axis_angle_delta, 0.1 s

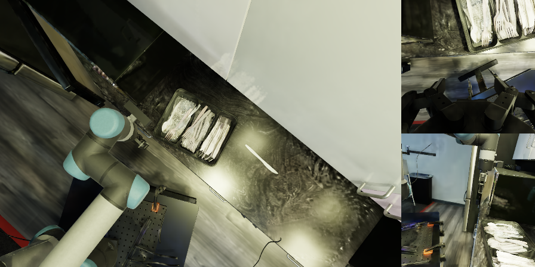R 512 -152 262, 1 0 -100, -61 -79 -1, 85. Camera 431 -397 1207, 11 1 -99, 9 -100 0

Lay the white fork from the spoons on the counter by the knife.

position: 6.5 -8.1 -6.9; rotation: -0.02 0.29 0.96 1.6
